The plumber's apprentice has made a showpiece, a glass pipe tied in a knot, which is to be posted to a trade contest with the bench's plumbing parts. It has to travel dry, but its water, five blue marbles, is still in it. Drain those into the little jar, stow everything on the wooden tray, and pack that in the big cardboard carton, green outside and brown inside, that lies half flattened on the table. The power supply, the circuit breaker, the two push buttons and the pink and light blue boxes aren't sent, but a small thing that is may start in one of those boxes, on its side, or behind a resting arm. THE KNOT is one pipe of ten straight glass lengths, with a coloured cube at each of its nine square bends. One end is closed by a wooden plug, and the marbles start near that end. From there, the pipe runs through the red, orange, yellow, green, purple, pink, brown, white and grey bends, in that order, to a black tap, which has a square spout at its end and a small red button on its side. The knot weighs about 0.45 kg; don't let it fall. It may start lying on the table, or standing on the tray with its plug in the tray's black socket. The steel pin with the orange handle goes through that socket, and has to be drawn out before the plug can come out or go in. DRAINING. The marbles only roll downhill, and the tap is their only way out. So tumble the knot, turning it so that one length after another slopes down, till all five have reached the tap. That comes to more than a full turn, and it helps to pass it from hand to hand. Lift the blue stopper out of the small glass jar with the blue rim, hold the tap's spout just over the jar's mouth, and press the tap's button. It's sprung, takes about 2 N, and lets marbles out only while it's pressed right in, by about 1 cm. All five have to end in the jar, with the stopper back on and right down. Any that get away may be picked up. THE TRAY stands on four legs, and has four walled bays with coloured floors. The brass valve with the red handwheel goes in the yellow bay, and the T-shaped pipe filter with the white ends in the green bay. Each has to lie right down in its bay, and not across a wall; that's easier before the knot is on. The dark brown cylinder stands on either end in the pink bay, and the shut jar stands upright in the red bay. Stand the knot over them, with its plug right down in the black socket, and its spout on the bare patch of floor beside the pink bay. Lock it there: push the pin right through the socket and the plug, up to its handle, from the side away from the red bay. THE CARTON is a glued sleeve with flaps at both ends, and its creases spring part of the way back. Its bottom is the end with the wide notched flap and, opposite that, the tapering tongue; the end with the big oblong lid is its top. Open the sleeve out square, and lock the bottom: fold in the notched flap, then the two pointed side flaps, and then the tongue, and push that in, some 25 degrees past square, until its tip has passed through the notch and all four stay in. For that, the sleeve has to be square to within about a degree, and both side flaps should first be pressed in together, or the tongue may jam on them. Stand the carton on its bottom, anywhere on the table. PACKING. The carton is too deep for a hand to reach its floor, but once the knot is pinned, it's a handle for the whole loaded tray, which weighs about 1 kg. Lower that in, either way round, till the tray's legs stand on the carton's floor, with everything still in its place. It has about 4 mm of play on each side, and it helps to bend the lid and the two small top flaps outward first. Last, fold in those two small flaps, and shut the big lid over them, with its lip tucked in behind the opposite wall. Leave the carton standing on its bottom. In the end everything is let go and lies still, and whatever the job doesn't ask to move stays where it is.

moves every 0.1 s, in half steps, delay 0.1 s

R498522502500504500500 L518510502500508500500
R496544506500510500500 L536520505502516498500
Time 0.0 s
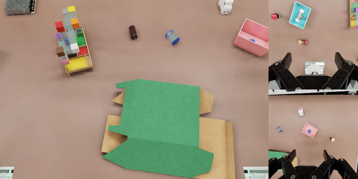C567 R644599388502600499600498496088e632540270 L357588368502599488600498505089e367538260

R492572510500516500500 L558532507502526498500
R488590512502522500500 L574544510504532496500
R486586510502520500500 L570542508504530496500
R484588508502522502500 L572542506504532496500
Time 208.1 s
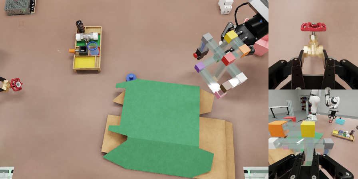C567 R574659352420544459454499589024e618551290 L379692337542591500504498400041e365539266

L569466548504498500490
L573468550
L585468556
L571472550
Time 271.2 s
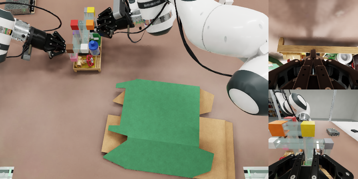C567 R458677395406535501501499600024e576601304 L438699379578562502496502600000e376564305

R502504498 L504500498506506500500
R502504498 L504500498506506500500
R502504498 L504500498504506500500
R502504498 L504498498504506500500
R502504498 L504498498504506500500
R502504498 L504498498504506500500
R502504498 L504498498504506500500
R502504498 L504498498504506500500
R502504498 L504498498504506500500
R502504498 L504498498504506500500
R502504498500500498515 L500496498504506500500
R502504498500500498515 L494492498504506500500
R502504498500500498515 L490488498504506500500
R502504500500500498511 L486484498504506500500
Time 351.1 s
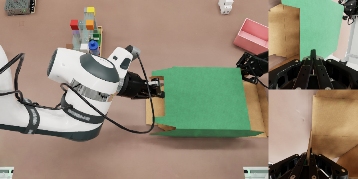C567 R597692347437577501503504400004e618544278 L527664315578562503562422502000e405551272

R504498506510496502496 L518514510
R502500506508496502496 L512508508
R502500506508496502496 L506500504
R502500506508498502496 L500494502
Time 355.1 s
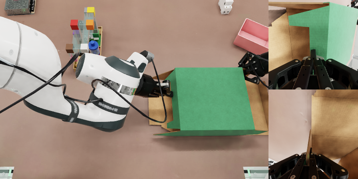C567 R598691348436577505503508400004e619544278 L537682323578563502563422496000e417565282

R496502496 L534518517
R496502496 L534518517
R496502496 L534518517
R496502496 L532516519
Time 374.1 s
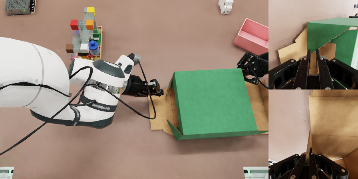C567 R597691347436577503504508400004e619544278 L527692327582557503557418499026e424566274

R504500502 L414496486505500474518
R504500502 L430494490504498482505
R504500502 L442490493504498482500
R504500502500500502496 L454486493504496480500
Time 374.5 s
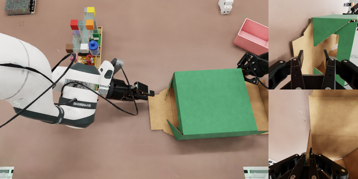C567 R597691347436577503504508400004e619544278 L517693325589546502546411498044e420563276

R504500502 L460486495506496480500
R504498502500500504496 L460492497506496484500
R504498502 L464494501506496488500
R504498502502498510496 L468492503506496484500
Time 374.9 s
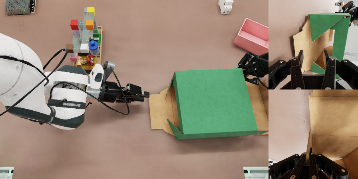C567 R598691347435576504503507400004e619545279 L514691324593536501536407498044e418562278

R504498504502498514496 L472490505506494480500
R506498506502498516496 L476494507506494486500
R506500506502498516496 L480504510506494494500
R504502506502498514496 L486510512504494500500
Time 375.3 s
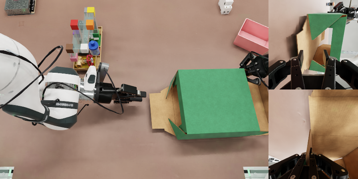C567 R599691347430571503503508400004e619546281 L512688323596528501528404498044e417562279

R502502506502498514496 L490510510504494502500
R500502506502498508496 L492512510506494502500
R498502506 L490512510506494502500
R496502506 L492512508504496502500
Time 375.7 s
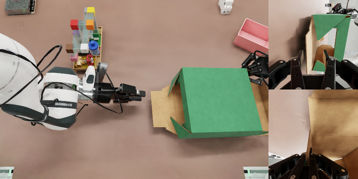C567 R600691347426568503503507400004e618547284 L511688324596527503527404497044e416562279

R494500506 L494512504
R494500506 L496510502
R494500506 L498508502
R496500506 L500506502
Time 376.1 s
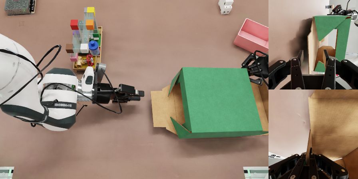C567 R600691347426567503503508400004e618548284 L510689324596528504528404497044e416562280

R496500504 L500504502
hold
hold
hold
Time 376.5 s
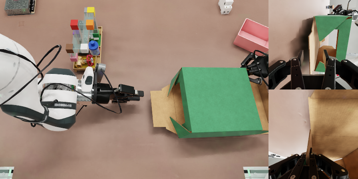C567 R600691348426567503504509400004e618548285 L510689324596528504528404497044e417563280

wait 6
L512506500
L522510498500500498500
L536516499500500496500
L548522497500498494500
L554526495500498492500
L558528495502498490500
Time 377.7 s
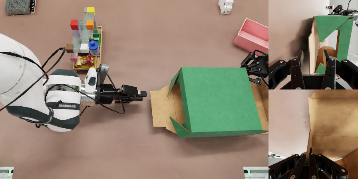C567 R600691348426567503504509400004e618548285 L515691324596527505527404497044e419565280

L552524497502498490500
L548520499500498490500
L532512501500500492500
L522504502
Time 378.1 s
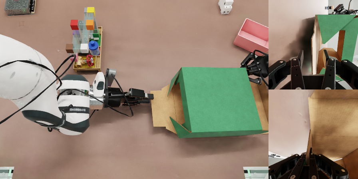C567 R600691348426567503504509400004e618548285 L521695323597524506525403496044e423570281

L512498502
L508494502
L506492500500500496460
L506494500500500496460
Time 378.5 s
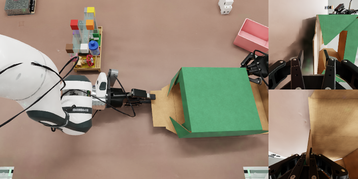C567 R600691348426567503504509400004e618548285 L522696324597524506524403496044e424571281

L504494500500500496460
L502496500500498498472
L500500500500498498488
hold
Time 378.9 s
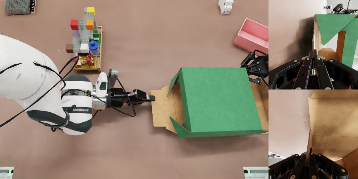C567 R600691348426567503504509400004e618548285 L522695324597523506523403496004e424571281

hold
hold
hold
hold
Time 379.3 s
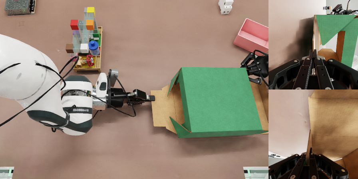C567 R600691348426567503504509400004e618548285 L522695324597522506522403496004e424571282

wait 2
R498500498 L502498498500500512497
R498500498500500496496 L502496498499500524497
R496500498500500494496 L506494498497498534497
R498500498500502490496 L508484498497498540497
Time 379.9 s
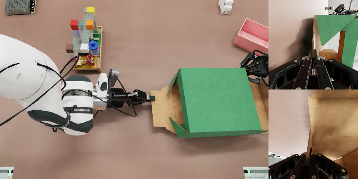C567 R599692348427568503504508400004e618548285 L523696324596528507528404496004e424570280

R494498498500500490496 L508480494495500544497
R492494498500500490496 L508478494495500544497
R492492498500500490496 L510480492495502542497
R494492498500500490496 L510480494495502542497
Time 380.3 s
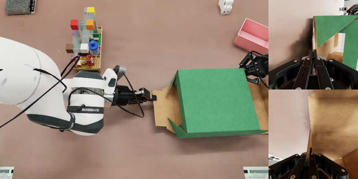C567 R599692348430571503504508400004e617547283 L524696324588547509548412498004e423566275

R494492498500500490496 L512482496495502542497
R496492498500500490496 L514484496495500542497
R496490498500500490496 L516486498497500542497
R496490498500498488496 L518486498497500542497
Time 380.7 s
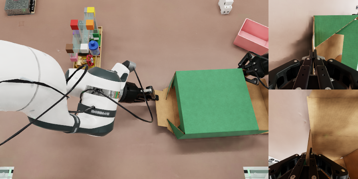C567 R598693348433574504503508400004e617546281 L526695324576564507564423500004e424565272

R498490498500498490496 L514490498499500530497
R500492498500498492496 L510494500502498518497
R502492500 L506498502502498508497
R504494500 L506498504
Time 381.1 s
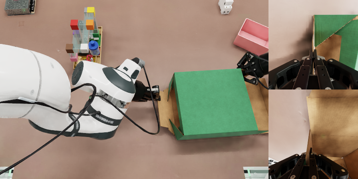C567 R597692348434575504503508400004e618545280 L527693323569572507572431501004e424565271

R504494500 L506498506502500504517
R502494500 L506498506502500506517
R502494500 L504498504502500504517
R500494498 L504498506500498504506
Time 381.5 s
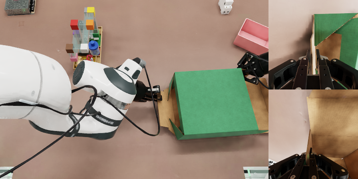C567 R598692348436577504504508400004e618545279 L527694323568573506573432499020e425565270

R500496496 L502498508
R500500496 L498498512
R500500496 L498500510
R500502496 L498500508
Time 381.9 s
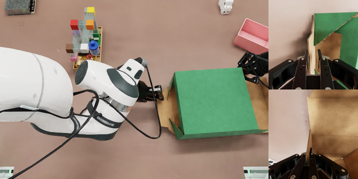C567 R598691348436577504504508400004e619544278 L528693323567574507574433500020e425565270

R498500496 L498500504
R498500496
R498500496
L488488496
